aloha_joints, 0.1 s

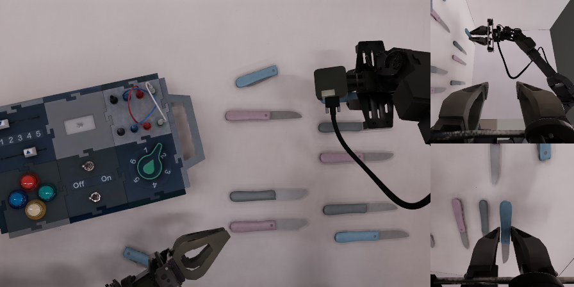R joints -9 32 3 -2 55 -99, 451 -359 60, -1 0 -100, 100 3 -1, 19. L joints -60 22 60 1 -83 90, 217 -80 198, 50 -87 2, 0 2 100, 44. Camera 301 -4 844, 8 -11 -99, -4 -99 11
[-1.039, 0.383, 1.041, 0.014, -1.456, 1.577, 0.64, -0.155, 0.559, 0.045, -0.032, 0.965, -1.724, 0.28]

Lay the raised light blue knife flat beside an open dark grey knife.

[-1.038, 0.384, 1.054, 0.011, -1.452, 1.578, 0.64, -0.170, 0.596, 0.026, -0.033, 0.931, -1.694, 0.00]
